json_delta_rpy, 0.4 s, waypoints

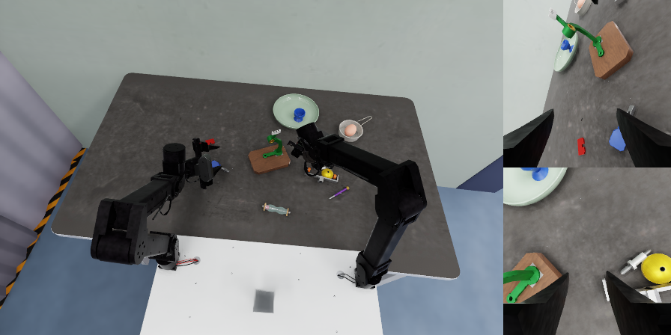R 390 -122 69, 48 1 -88, -40 -89 -22, 43. L 329 194 114, 68 -59 -43, -61 -13 -78, 70. Camera -181 40 911, 52 3 -86, 9 -100 1

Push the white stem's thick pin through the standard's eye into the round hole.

{"right": {"position": {"x": -10.5, "y": -32.0, "z": -6.0}, "rotation": {"roll": -0.5, "pitch": 12.2, "yaw": -26.5}}, "left": {"position": {"x": -0.2, "y": -0.1, "z": -0.3}, "rotation": {"roll": 0.0, "pitch": 0.1, "yaw": 0.0}, "grip": 0.80}}
